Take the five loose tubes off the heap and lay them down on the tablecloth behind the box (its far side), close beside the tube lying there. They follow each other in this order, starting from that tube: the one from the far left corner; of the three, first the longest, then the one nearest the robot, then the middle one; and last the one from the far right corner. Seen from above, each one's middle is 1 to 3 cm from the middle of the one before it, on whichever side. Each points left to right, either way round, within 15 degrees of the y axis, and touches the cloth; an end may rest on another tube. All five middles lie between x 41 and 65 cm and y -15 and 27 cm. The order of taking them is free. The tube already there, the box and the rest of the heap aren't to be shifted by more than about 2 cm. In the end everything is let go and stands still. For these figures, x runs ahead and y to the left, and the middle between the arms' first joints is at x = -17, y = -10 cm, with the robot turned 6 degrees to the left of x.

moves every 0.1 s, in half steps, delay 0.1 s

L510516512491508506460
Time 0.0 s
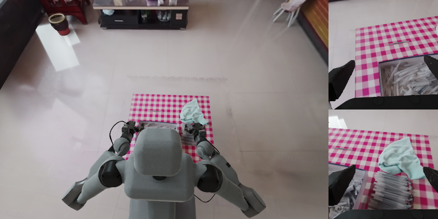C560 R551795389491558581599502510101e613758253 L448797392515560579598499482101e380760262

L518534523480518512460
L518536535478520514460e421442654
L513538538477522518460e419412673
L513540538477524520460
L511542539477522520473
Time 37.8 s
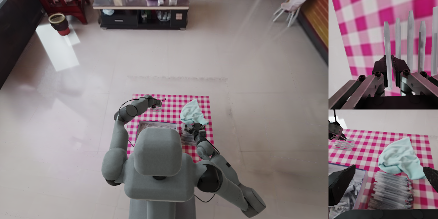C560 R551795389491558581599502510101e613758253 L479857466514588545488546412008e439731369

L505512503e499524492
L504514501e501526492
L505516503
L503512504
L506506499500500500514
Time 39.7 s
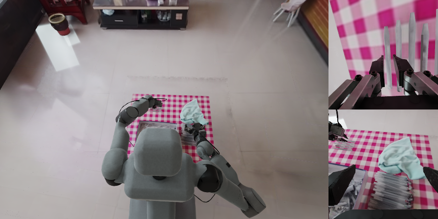C560 R551795389491558581599502510101e613758253 L481857466514588545486546412015e439733368

L521444446493526505500
L531448432493528505500e448436507
L534460429493526505500e456454502
L537472431492522501500
L537476433492522503500
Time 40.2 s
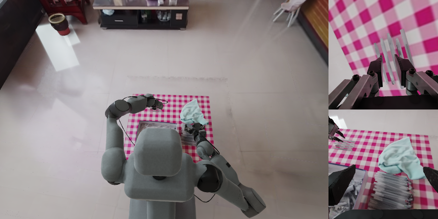C560 R551795389491558581599502510101e613758253 L486846452518591537465541415019e428718371

L517484458494514503500
L515488461494514503500
L519490446495518505500e483490497
L531488434495522505500e483490497
L525492455494512501500
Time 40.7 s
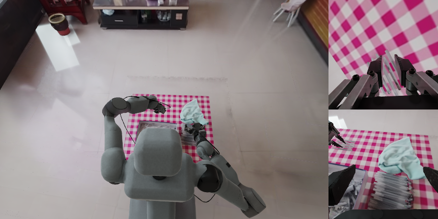C560 R551795389491558581599502510101e613758253 L493842438520594529450535421019e426712371

L523494457494514501500
L525492447494520503500
L533494431493522505500
L522496453495514505500e496502499
L523498455496516503500e494510499
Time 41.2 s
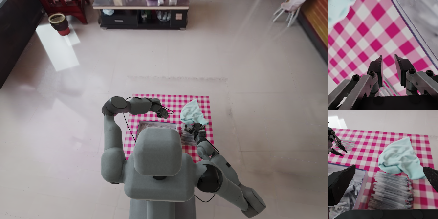C560 R551795389491558581599502510101e613758253 L500841425521596521438530428019e427709371

L527502445494518503500
L532504429492522503500
L525500455494514503500
L519502456495514505500
L525504447495520505500e504516499
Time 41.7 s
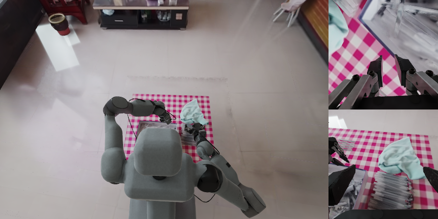C560 R551795389491558581599502510101e613758253 L506842412520597514427525436019e428710371

L531506436494522503500e502522500
L526506451494512501500
L516506463494510503500
L517508467496510503500
L515510467498510502500e497524496
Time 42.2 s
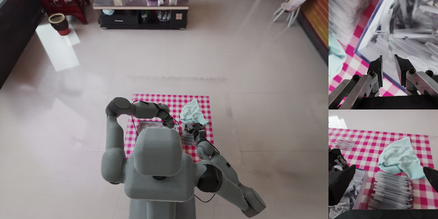C560 R551795389491558581599502510101e613758253 L512843401519598508418520446019e431712372

L509510470498508502500e491530495
L510506476
L505504485498502500500
L504504487498504500500
L505504485
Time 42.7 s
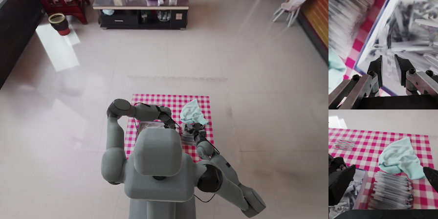C560 R551795389491558581599502510101e613758253 L515844396518598506415519450019e431716371

L505504485498504500500e493524495
L505504485498504502500e491528495
L504504487
L499500496
hold
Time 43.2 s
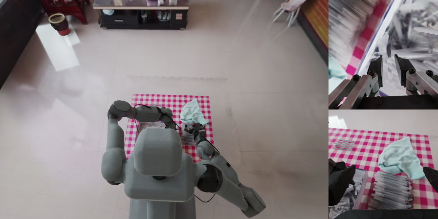C560 R551795389491558581599502510101e613758253 L517845392518598505414518453019e430720371

L496500503
L494500503
L494500503
L496500503
hold
hold
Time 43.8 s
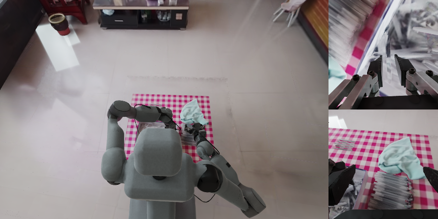C560 R551795389491558581599502510101e613758253 L516845392518598504414518452019e430720371

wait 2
L502516500
L504532501
L506534499
L506528497e501536492
L504518499e495532493
L505512493
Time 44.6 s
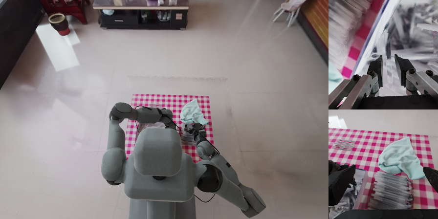C560 R551795389491558581599502510101e613758253 L517851393517598505414518453019e432725370

L502504500498500498481
L502502500498500500481
L500502500500500500490
L504500497500500500493
L503500495500500500493
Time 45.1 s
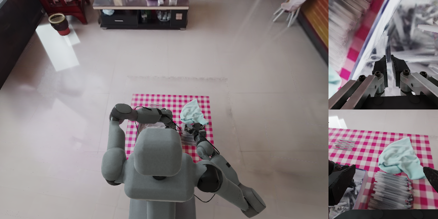C560 R551795389491558581599502510101e613758253 L517852393518598504414517452008e431727369

L502500498500500500493
L502490498
L502478498
L499452504e476488500
L494432513e467480500
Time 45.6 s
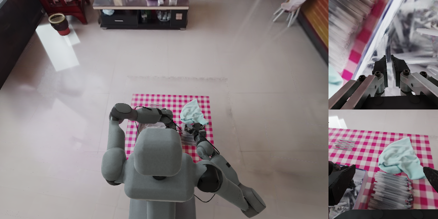C560 R551795389491558581599502510101e613758253 L517849392517598503413517453008e431726370

L500452512
L501482508
hold
hold
hold
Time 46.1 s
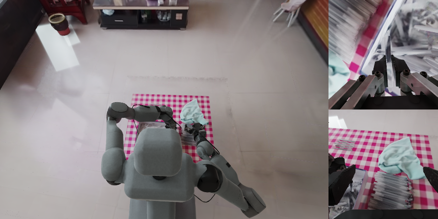C560 R551795389491558581599502510101e613758253 L517842394518598504414518453008e427724369

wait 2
L488496524504492497493
L478494550507484495493
L473494566509478494493
L473496568509476494493
L471498566507476495493
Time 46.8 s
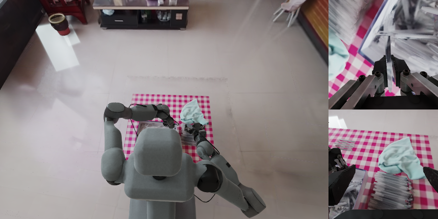C560 R551795389491558581599502510101e613758253 L512841404520597511420523444008e423724368

L483498540503486495493e482516491
L483500542505486495493e482518491
L479504554507480495493
L470504570509476494493
L482500546505486495493
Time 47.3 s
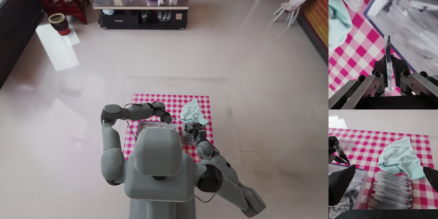C560 R551795389491558581599502510101e613758253 L506841417521596521432529433008e418727366

L479504544505486495493
L477506557507480495493
L467508569509476494493
L480504546505484495493
L479506544505484495493
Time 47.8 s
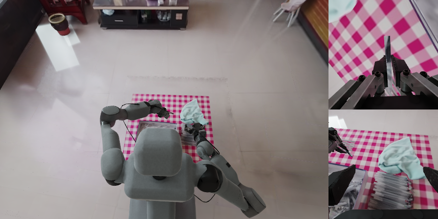C560 R551795389491558581599502510101e613758253 L500842431521593530445536425008e416730365

L476508559507480495493
L469512566509476494493
L481508544505484495493e503524493
L485512539505486495493
L481514556507480495493
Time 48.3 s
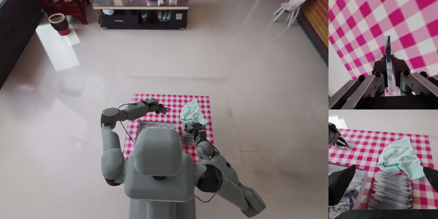C560 R551795389491558581599502510101e613758253 L493844444519590538459543420008e416734364

L473518566509476494493
L485510543505486495493
L483518542505484495493
L483522556507480495493
L477530557507478495493
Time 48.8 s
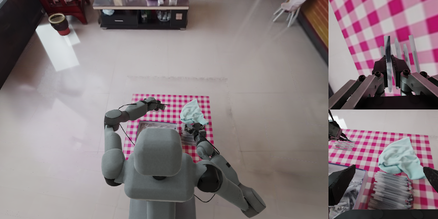C560 R551795389491558581599502510101e613758253 L488848457516587547474550417008e420740363

L483520542506484497493
L489522530504490497493
L497524529504494497493
L496526523502494498493
L493522519502494498493
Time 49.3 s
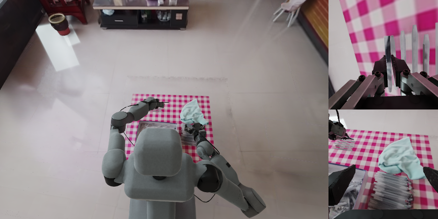C560 R551795389491558581599502510101e613758253 L485854466513584552484554417008e429745362

L497516517
L498514513502496498493
L500510512
L501510508
L501510508
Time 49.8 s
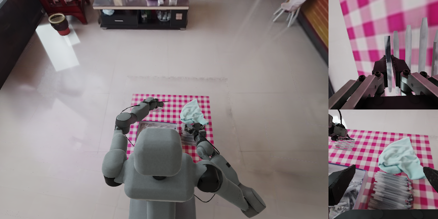C560 R551795389491558581599502510101e613758253 L483858470512584554487555417008e435748362

L503512508
L503510506
L503504504500498500514
L504500501500498500506
L506500501
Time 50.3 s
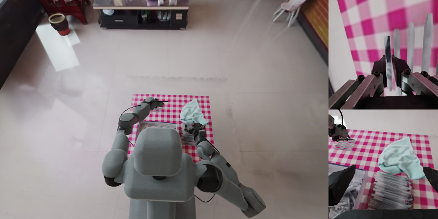C560 R551795389491558581599502510101e613758253 L483860471511584554488555417012e439749361

L506500499
L506500499
L506500499
hold
hold
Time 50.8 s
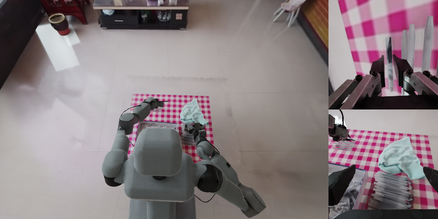C560 R551795389491558581599502510101e613758253 L483860471512584554488555417014e439749361

hold
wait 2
L499488492
L495474485
L485468482498500500487
L478470481494502501487
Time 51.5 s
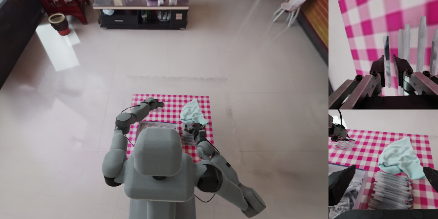C560 R551795389491558581599502510101e613758253 L482858469511584553489554417010e433748362

L460480479490500504494
L442486482489498506500
L451490486490500504500
L458494493492500503500
L462498494492500503500
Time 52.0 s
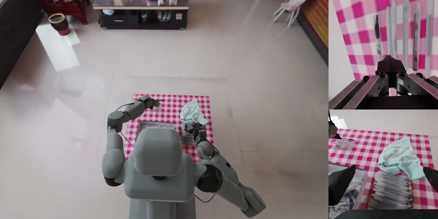C560 R551795389491558581599502510101e613758253 L472854464509589546487546412000e423743362

L463500498494500503500
L466498502496498503500
L469500499496498503500
L476500500
L478500500496500503500
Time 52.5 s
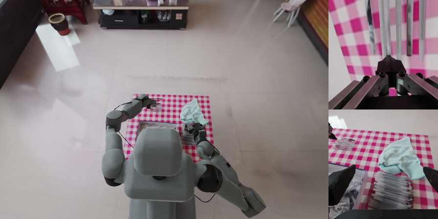C560 R551795389491558581599502510101e613758253 L466855463507591542487542410000e421742362

L478498500
L480496503498500502500
L482498499496500501500
L486498500
L489498504
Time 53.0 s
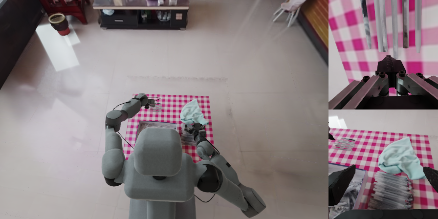C560 R551795389491558581599502510101e613758253 L462855462506592539486539409000e421741362

L494498503
L496498501
hold
hold
L494498501
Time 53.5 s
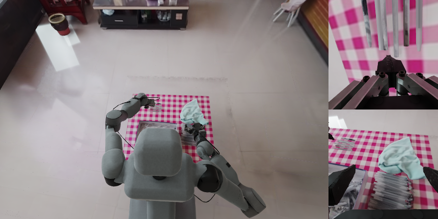C560 R551795389491558581599502510101e613758253 L462855462506592538486539409000e421741362

L496498501
hold
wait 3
L499512506
L500524512
L503522508
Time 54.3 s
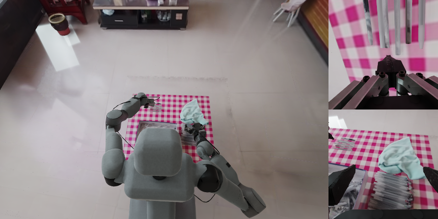C560 R551795389491558581599502510101e613758253 L461855463506592539486539409000e421741362

L501518504
L501518508
L503514504
L506510501
L508508501
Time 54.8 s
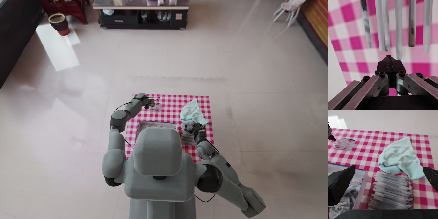C560 R551795389491558581599502510101e613758253 L461859465506592538487539409000e428744363

L516506499
L520504497
L516502497
L516502497
L518502497
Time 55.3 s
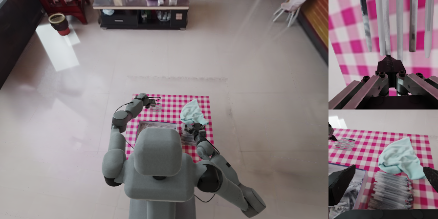C560 R551795389491558581599502510101e613758253 L463860465506592538487539409000e430744363

L516502497
L510502498
L506502499
L506504499
L504502497
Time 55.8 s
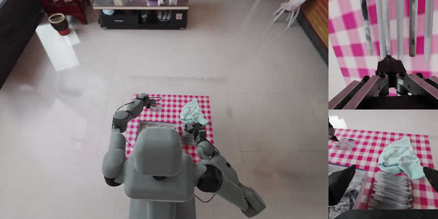C560 R551795389491558581599502510101e613758253 L465860465506592539486539409000e431744363

hold
hold
L496500503
hold
hold
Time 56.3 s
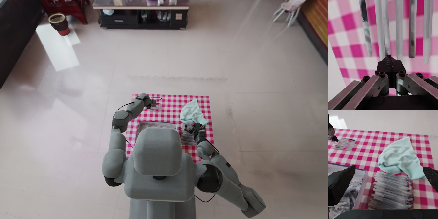C560 R551795389491558581599502510101e613758253 L465860464506592539486539409000e431744363

L504500499
L504500499
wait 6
L497486496
L495474493
L492442489500498502514
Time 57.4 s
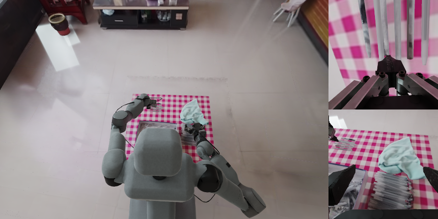C560 R551795389491558581599502510101e613758253 L465859463506592538486539409000e428743363

L493420485500498502510
L505408483502502498540
L506410479502502498540
L505432483500502500540
L506452489500502500540
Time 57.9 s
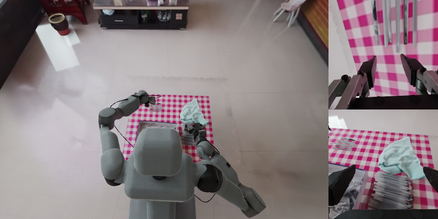C560 R551795389491558581599502510101e613758253 L464841459505592539487539409044e413733362

L499476494500500500540
L492492499500500500537
L494498501500500500522
L494498501500498500509
L492498501
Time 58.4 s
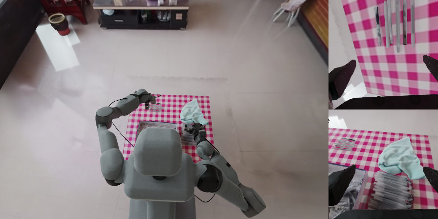C560 R551795389491558581599502510101e613758253 L465836458506592539486539409099e410730362

L492498501
L494500501
hold
hold
hold
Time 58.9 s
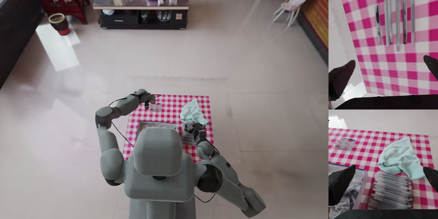C560 R551795389491558581599502510101e613758253 L465836458506592539487539409100e409730362

hold
hold
hold
hold
hold
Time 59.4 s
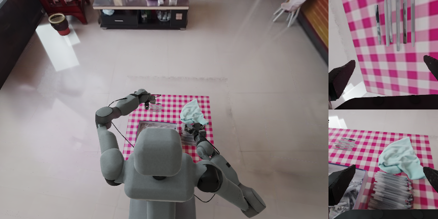C560 R551795389491558581599502510101e613758253 L464836458506592539487539409100e409730362

hold
hold
hold
hold
hold
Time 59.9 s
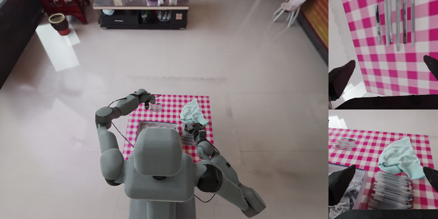C560 R551795389491558581599502510101e613758253 L464836458506592539487539409100e409730362

done
